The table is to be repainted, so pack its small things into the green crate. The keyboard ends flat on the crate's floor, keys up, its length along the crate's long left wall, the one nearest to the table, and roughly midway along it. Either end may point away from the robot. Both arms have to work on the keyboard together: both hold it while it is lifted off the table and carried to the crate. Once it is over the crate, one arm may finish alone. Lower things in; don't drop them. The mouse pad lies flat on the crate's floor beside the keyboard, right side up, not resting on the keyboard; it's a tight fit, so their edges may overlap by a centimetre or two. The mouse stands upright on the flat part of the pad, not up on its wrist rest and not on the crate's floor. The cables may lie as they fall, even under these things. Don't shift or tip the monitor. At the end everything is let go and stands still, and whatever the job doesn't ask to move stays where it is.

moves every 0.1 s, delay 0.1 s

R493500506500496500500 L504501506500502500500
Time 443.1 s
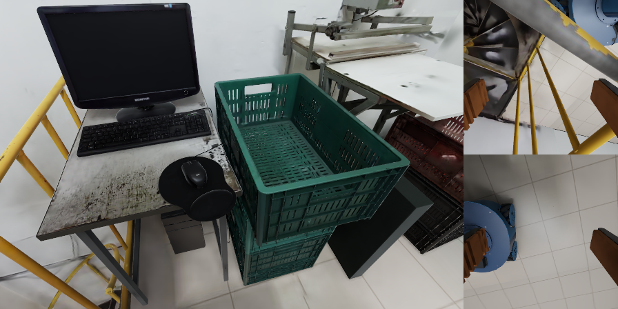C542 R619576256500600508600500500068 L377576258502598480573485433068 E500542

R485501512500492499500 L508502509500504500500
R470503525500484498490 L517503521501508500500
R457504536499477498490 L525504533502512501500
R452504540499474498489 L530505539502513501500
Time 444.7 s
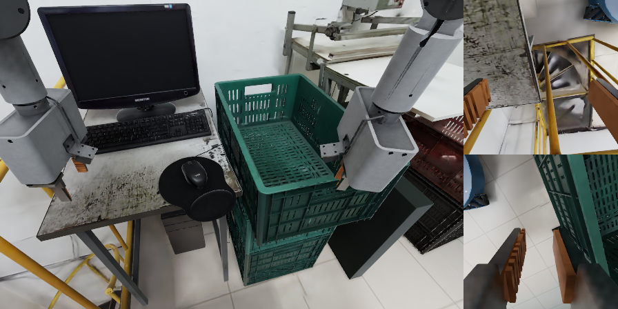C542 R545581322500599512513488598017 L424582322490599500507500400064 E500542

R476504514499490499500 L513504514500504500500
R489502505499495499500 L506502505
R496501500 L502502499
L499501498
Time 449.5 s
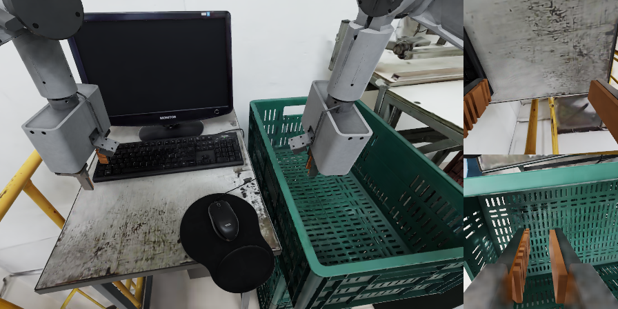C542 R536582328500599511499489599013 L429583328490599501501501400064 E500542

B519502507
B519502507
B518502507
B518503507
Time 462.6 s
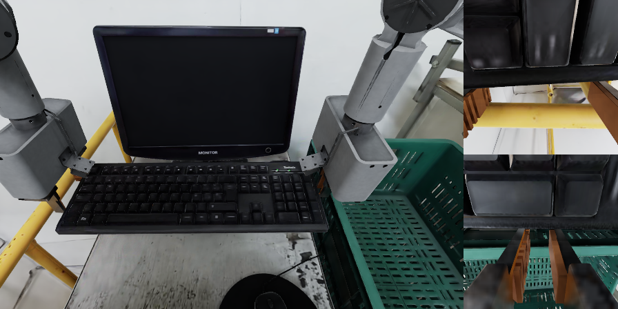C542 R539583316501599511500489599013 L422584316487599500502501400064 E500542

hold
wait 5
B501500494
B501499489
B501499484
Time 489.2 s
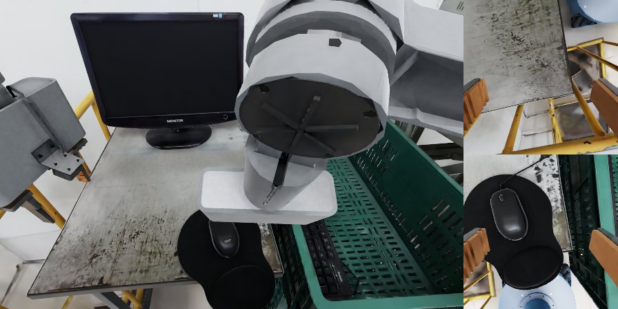C542 R506582303502590543600500495067 L435570303500600501482501402067 E500542

B491499520
B491500519
B492500520
B492500520
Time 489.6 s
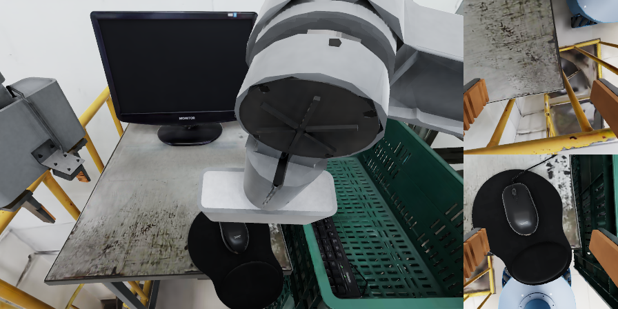C542 R506582303502590543600500495067 L435570303500600501482501402067 E500542

B492499520
B492499520
B492499520
B492500520
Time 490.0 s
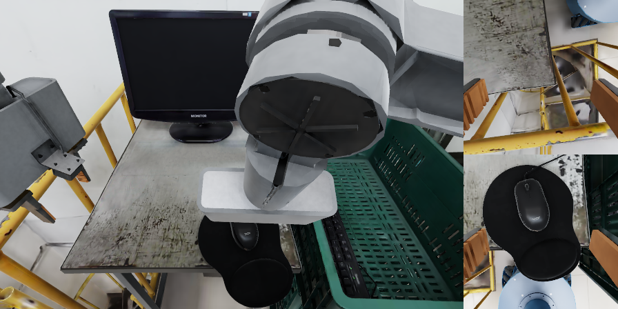C542 R506582303502590543600500495067 L435570303500600501482501402067 E500542

B492500520
B494500514
B496499509
hold
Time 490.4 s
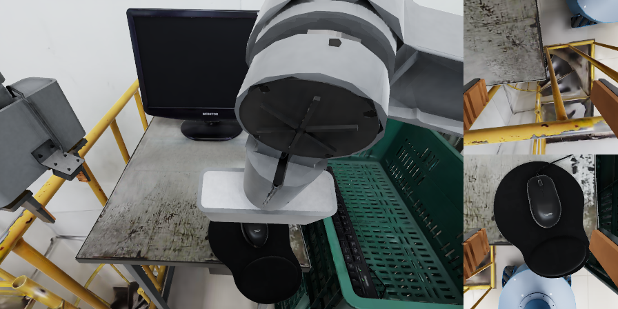C542 R506582303502590543600500495067 L435570303500600501482501402067 E500542

hold
hold
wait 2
R503511504502497501500
R505523509504493501500
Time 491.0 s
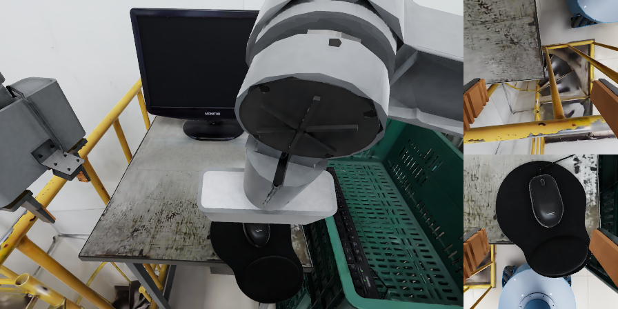C542 R507583304502590543600500496067 L435570303500600501482501402067 E500542

R509540516507489501500
R511551520509485501500
R509543517507488500500
R508532513504492500500
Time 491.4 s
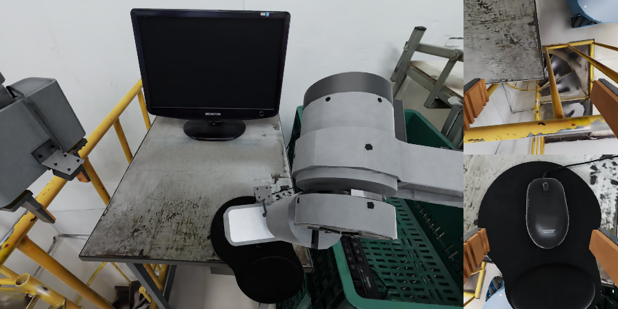C542 R510599310493585552599500514067 L435570303500600501482501402067 E500542

R504517506502496500500
R502504502
R500500500
hold
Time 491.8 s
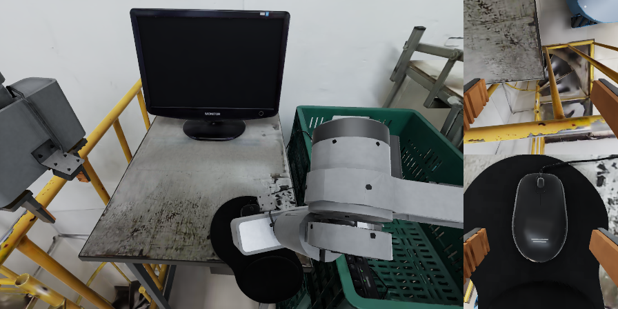C542 R512606313490583554598499519067 L435570303500600501482501402067 E500542

hold
R499503502
R499506504
R498511507
R497516511
R497518511
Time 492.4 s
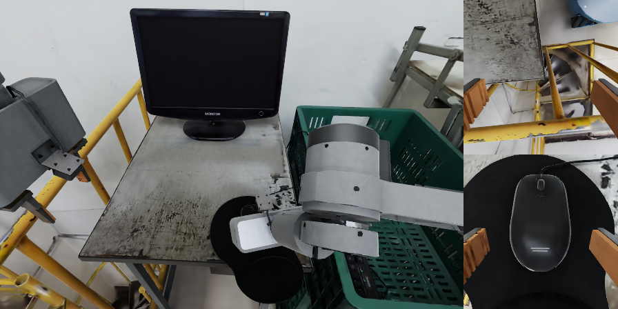C542 R511609315490583555598499519067 L435570303500600501482501402067 E500542

R497519511
R497519511
R497518511
R498511506499500500495
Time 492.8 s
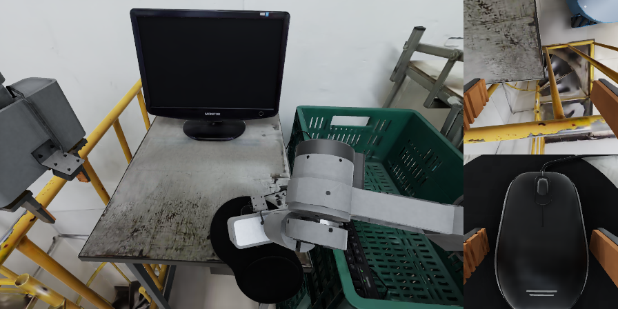C542 R510618321490583555598499519067 L435570303500600501482501402067 E500542

R499504501499500500495
R500501500500500500491
R500500500500500500491
R500499501500500500491
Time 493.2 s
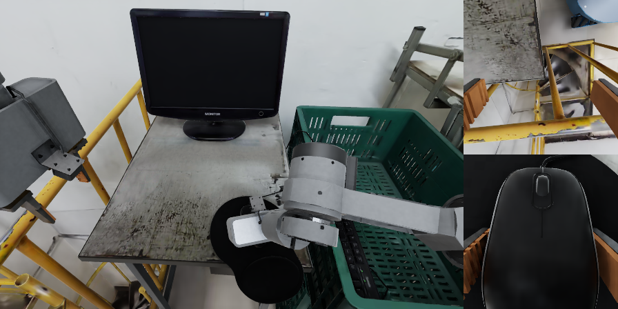C542 R509619322490584554598499519057 L435570303500600501482501402067 E500542

R500500500500500500491
R500494500500500500495
R500487500500500500495
R500487500500500500495
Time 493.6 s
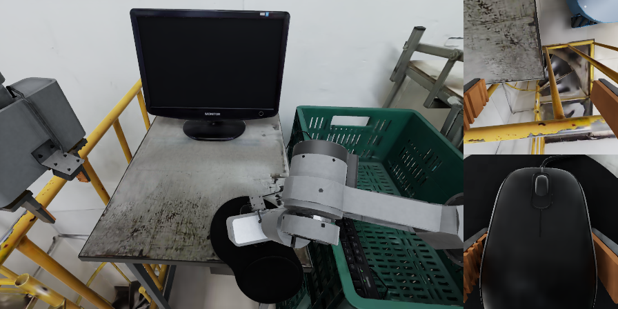C542 R509616322490584554598500519057 L435570303500600501482501402067 E500542

R500490500500500500505
R500495500
hold
hold
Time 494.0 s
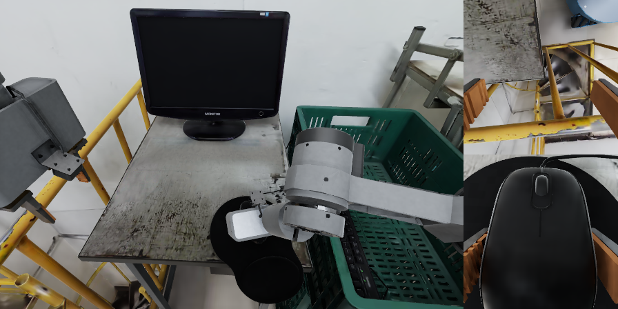C542 R509614322490584554598500519057 L435570303500600501482501402067 E500542

hold
R501500507
R502500514
R504500527
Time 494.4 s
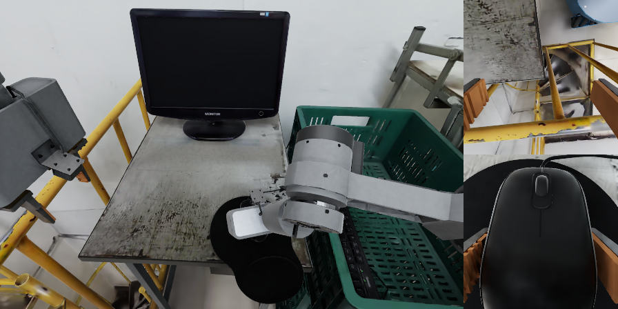C542 R510614324490584554598499519057 L435570303500600501482501402067 E500542

R507500539
R508500543
R507500544
R506500545
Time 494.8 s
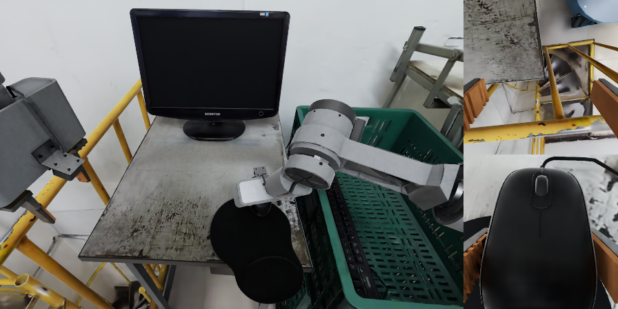C542 R513613341490584554598499519057 L435570303500600501482501402067 E500542

R506500545
R504504531
R501508517
R499512506
